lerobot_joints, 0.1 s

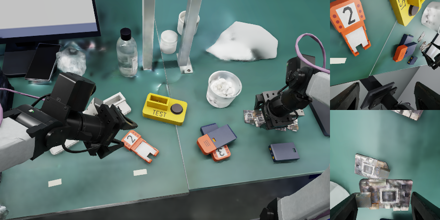R joints -21 98 60 -42 -8 66, 312 -406 61, 20 7 -98, -98 -4 -21, 55. L joints -37 92 58 -20 30 -76, 266 6 143, 11 -71 -70, 44 -59 67, 56. Camera -1 -1 707, 49 -15 -86, -16 -98 8
{"right_j1.pos": -21.3, "right_j2.pos": 97.8, "right_j3.pos": 59.5, "right_j4.pos": -42.2, "right_j5.pos": -8.4, "right_j6.pos": 66.4, "right_grip.pos": 61, "left_j1.pos": -36.7, "left_j2.pos": 91.9, "left_j3.pos": 58.3, "left_j4.pos": -20.2, "left_j5.pos": 30.4, "left_j6.pos": -76.0, "left_grip.pos": 63}

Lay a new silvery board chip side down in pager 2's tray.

{"right_j1.pos": -16.2, "right_j2.pos": 78.5, "right_j3.pos": 45.3, "right_j4.pos": -29.8, "right_j5.pos": -19.1, "right_j6.pos": 45.2, "right_grip.pos": 55, "left_j1.pos": -33.5, "left_j2.pos": 85.3, "left_j3.pos": 45.2, "left_j4.pos": 8.8, "left_j5.pos": 43.4, "left_j6.pos": -69.8, "left_grip.pos": 62}
